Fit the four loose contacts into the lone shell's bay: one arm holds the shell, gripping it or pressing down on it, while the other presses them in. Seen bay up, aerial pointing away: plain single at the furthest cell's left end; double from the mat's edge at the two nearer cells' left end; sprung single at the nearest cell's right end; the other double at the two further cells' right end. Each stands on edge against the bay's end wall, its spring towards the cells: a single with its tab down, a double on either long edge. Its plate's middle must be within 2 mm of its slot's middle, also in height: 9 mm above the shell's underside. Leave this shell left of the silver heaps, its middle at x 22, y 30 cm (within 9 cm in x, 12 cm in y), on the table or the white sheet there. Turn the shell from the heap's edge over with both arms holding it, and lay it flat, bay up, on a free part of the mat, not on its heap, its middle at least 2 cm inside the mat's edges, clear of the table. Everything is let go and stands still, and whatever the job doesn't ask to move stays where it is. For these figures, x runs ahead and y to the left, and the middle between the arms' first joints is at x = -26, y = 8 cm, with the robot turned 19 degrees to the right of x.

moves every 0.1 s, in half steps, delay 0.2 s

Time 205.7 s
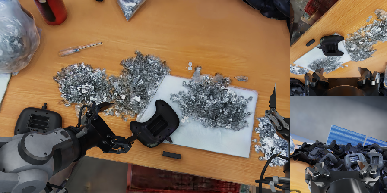C572 R584701318510511599595468494087e619660171 L493724303554570547435500576087e382614261

hold
hold
hold
hold
hold
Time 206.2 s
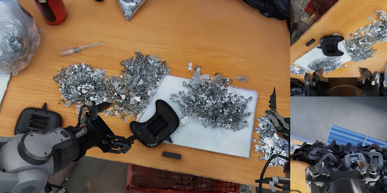C572 R584701318510511599595468494087e619660171 L493724303554570547434500576087e382614261

hold
hold
hold
hold
hold
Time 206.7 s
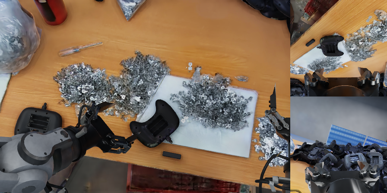C572 R584701318510511599595468494087e619660171 L493724303554570547434500575087e382614261

hold
hold
hold
hold
hold
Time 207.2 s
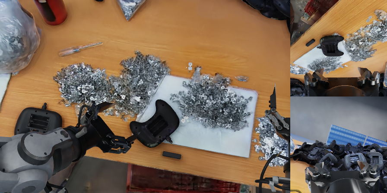C572 R584701318510511599595468494087e619660171 L493724303554570547434500576087e382614261

done
